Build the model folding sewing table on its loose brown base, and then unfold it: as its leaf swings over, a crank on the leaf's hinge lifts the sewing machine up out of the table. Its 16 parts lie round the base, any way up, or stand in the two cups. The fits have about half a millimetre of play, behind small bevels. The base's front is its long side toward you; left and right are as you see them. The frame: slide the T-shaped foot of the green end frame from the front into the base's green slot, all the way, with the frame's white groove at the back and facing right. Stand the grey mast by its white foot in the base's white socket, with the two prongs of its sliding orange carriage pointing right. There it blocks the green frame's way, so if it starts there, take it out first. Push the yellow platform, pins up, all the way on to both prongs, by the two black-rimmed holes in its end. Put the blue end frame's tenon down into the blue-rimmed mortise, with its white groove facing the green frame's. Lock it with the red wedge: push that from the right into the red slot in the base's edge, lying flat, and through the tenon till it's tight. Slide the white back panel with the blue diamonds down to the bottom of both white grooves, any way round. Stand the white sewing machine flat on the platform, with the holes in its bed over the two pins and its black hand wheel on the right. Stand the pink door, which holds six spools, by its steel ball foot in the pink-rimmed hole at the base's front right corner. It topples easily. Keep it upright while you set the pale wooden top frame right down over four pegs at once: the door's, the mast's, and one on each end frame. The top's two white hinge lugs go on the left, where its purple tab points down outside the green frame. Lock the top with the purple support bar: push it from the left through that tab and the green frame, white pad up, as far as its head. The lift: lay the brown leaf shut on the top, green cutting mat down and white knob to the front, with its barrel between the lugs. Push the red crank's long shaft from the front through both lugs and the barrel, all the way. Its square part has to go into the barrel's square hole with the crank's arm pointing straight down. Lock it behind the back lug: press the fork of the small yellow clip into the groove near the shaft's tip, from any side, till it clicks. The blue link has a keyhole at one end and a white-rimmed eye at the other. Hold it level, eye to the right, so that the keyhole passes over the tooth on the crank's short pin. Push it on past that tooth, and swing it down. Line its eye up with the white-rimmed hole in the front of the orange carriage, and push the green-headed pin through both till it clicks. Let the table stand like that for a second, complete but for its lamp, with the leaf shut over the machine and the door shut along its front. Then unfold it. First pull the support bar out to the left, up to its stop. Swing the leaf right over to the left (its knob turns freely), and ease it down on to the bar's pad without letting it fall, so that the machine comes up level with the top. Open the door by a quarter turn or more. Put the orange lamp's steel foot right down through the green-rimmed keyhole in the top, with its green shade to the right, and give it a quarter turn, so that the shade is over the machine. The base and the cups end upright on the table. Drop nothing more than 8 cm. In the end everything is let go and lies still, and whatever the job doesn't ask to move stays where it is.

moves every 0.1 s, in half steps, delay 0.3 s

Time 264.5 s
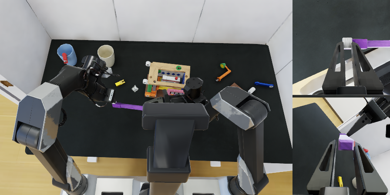C567 R497688321401502484488425564027 L464695329537593505591465476014

R518500503
R518500503
R514500504
R507500502
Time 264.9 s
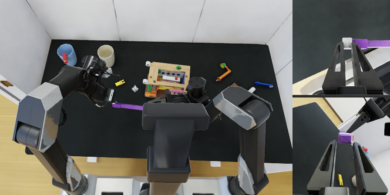C567 R500687321401502484488424564027 L464695329537593505591465476014

hold
hold
hold
R499498511492506493500
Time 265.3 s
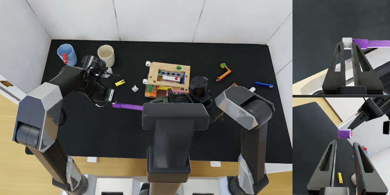C567 R501688322401503485487425565027 L464695329537593505591465476014

R492498522484514490500
R489492537474522487500
R491492546467528485500
R494490553463534483500 L492478499
R497488557459538484500 L482454499
R504486556459542487500 L472432533517496502490
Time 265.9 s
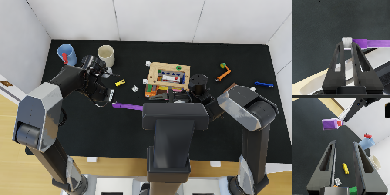C567 R500688330401513502494443582027 L464695329537593505591465475014

R507486553462544487500 L468420562529492505490
R515484550463546489500 L468446603543488509490
R519480546462546492500 L472476631551486513490
R528478544464548493500 L470514638547484514490
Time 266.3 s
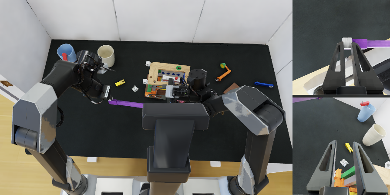C567 R502688342408528527518471594027 L459684337534593517592471474014

R534476542465550495500 L468538632542484510490
R538474534470550498500 L458564614534484511490
R538474528476548499500 L455574600532484510490
R536476520482540499500 L459578577526486510490
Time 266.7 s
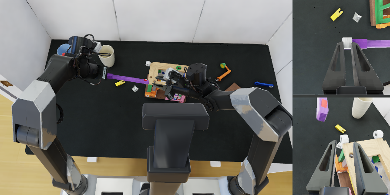C567 R509685351424544549552495585027 L453685364523583551597488477014

R533478515484534500500 L464578560523488510490
R524480511490524500500 L496566534516490507490
R516484507493518501500 L527550517509492505490
R508490504496510501500 L548526502
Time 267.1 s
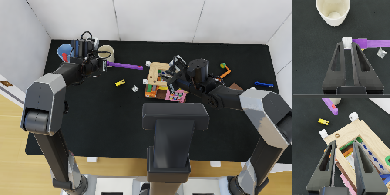C567 R517682355441552561574505567027 L446698379511572569599498486014

R500494500 L547508498
L526498500
L510496502
L501494504
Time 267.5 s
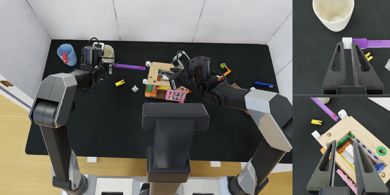C567 R519680356444553564578507563027 L452704379508571570599501488014

L499494506
L498494507
L497494505
L498494504
L500496503
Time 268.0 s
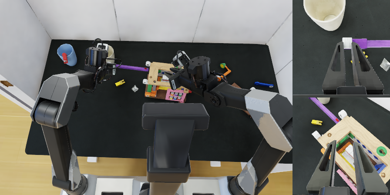C567 R519680356444553563578507563027 L454704379509571570599500487014

hold
hold
hold
hold
L506500501
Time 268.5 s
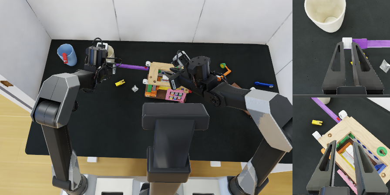C567 R519680356444553564578507563027 L454703380509570570599500487014

L511500501497500497490
L513502500
L516504497
L517506496
L513504497
L509504498
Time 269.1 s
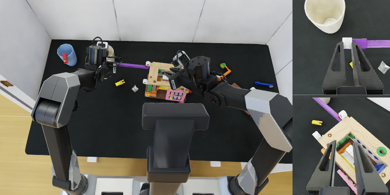C567 R519680356444553564578507563027 L455703380509570570599499488014

L509504498
L509504498
L509502498
L509502498
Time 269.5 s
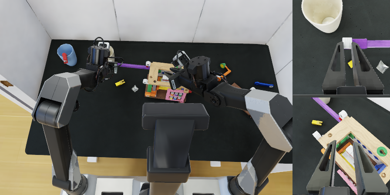C567 R519680356444553564578507563027 L456703380508571570599500489014

L507502499
L507502499
hold
L494500499
L494500499
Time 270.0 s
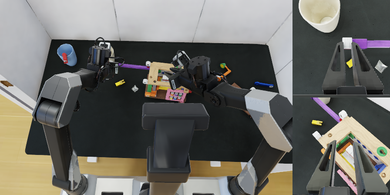C567 R519680356444553564578507563027 L457703380510571570599499487014

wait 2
L516498497
L530498496
L537500495
L540500496
L532502498
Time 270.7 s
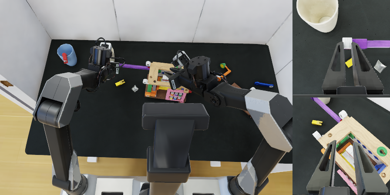C567 R519680356444553564578507563027 L458703379508571570599500489014

L523500497
L519502498
L519500498
L514502499
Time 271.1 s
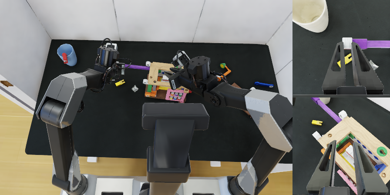C567 R519680356444553564578507563027 L464703379509571570599499488014

L514500499
L514502499
L513500500
L507502499
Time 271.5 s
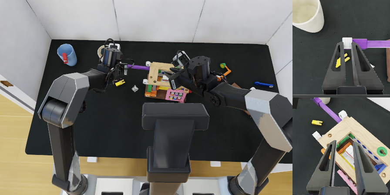C567 R519680356444553564578507563027 L467703378509571570599499488014

hold
hold
hold
L522500498
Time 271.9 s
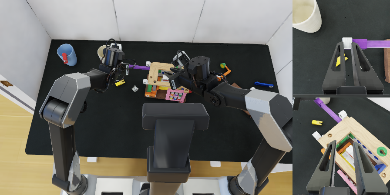C567 R519680356444553564578507563027 L468703378510571570599499488014

L540500496
L555500494
L557502495
L560502495
L559502493
L539502497
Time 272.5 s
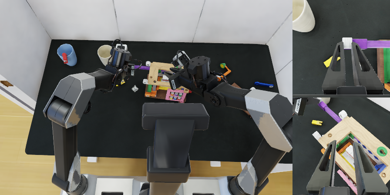C567 R519680356444553564578507563027 L476703377509571570599499488014

L536502497
L532504495
L536502497
L526502497
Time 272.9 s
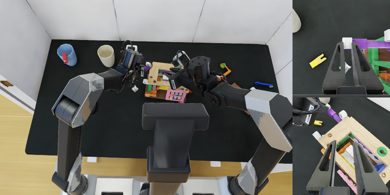C567 R519680356444553564578507563027 L484703376509571570599499488014

L522502498
L519502498
L519502498
L517502499
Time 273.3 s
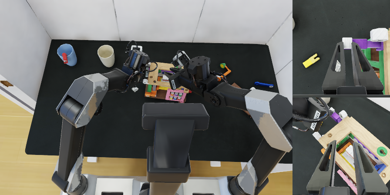C567 R519680356444553564578507563027 L489703375509571570599499488014

L514502499
L514502499
L513502500
L510502500
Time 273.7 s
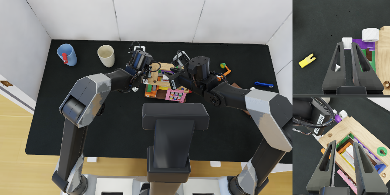C567 R519680356444553564578507563027 L492703375509571570599499488014

L506502501
hold
hold
hold
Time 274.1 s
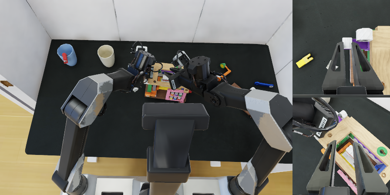C567 R519680356444553564578507563027 L493703375509571570599499488014

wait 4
L503502500500500500514
L503502500500500500512
L502502499500502500509
L493502498
L493500498
L495502497
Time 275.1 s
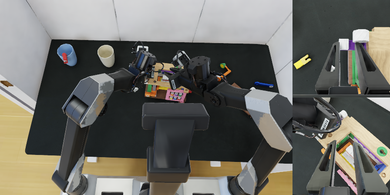C567 R519680356444553564578507563027 L494703375510570570599498488025

L496500498
hold
L497492493
L495484484
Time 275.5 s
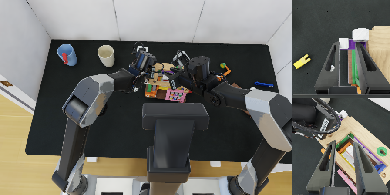C567 R519680356444553564578507563027 L494703375510570570599499487025

L496474475
L496466470
L497468471
L497472477
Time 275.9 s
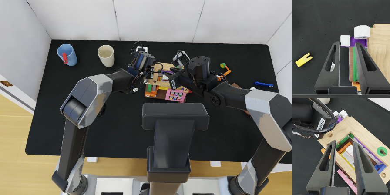C567 R519680356444553564578507563027 L493700372510571570599499487025

L499484486
L501494494
L499500498
hold
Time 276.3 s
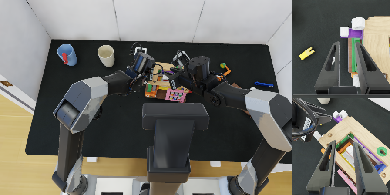C567 R519680356444553564578507563027 L493696369510570570599498487025

hold
R519516511498502491540
R538532521495506481540
R573536521488510469540
R597538515483510463534
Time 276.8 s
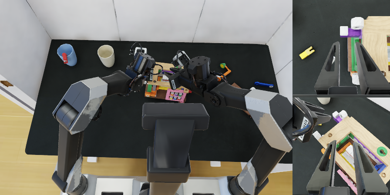C567 R519681356445554563578506563042 L493696368510570570599498487025

R620524499477510459521
R633514483475510456508
R639508475473508457500
R637514472469508458500
